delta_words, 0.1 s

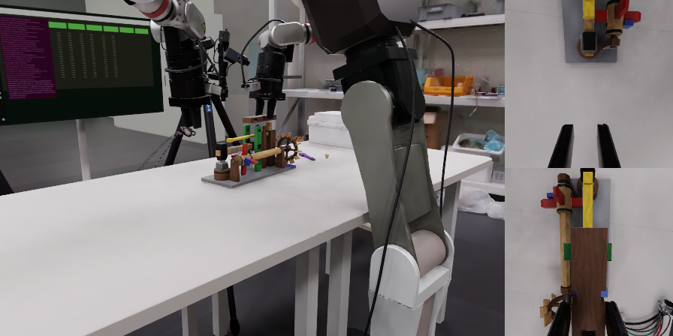R 39 136 1278, -13 98 -16, -76 0 65, 33. L -160 133 1053, 8 99 10, 76 0 -65, 22. Camera 316, 0 24 97, 100 0 0

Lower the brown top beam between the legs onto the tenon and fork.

R right 1 down 3 tipaway 0 close 12 L right 0 close 1
